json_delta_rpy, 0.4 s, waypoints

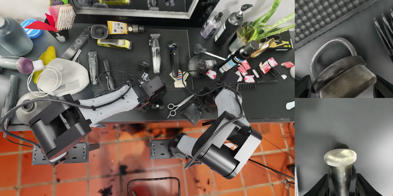R 195 -374 15, 8 -10 -99, -74 -67 1, 32. L 205 -79 24, 14 -6 -99, -49 -87 -1, 71. Camera 40 -27 814, 22 -11 -97, -3 -99 11

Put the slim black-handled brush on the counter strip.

{"right": {"position": {"x": 10.3, "y": -6.8, "z": 31.6}, "rotation": {"roll": -1.0, "pitch": -2.7, "yaw": 0.0}, "grip": 0.33}, "left": {"position": {"x": 12.3, "y": -4.5, "z": 56.4}, "rotation": {"roll": -2.0, "pitch": -1.4, "yaw": 1.4}, "grip": 0.73}}
